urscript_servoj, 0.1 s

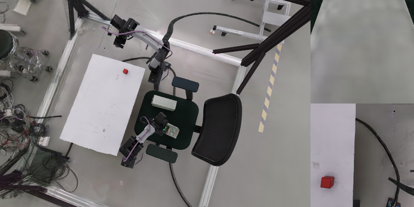R joints -12 74 92 -78 -7 -12, 280 -398 321, 50 1 -87, 3 -100 0, 90. L joints -115 103 54 -26 25 -110, -212 81 38, -48 -2 -88, -13 -99 10, 77. Camera -154 119 1391, 5 -15 -99, -96 -29 -1
servoj([-0.2059, 1.2981, 1.6020, -1.3662, -0.1135, -0.2037]) # right
rq_move(0) # right
servoj([-2.0150, 1.7988, 0.9395, -0.4528, 0.4404, -1.9133]) # left
rq_move(36) # left

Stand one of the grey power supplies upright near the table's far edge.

servoj([-2.0133, 1.7652, 0.9660, -0.4226, 0.4861, -1.9120]) # left
rq_move(153) # left
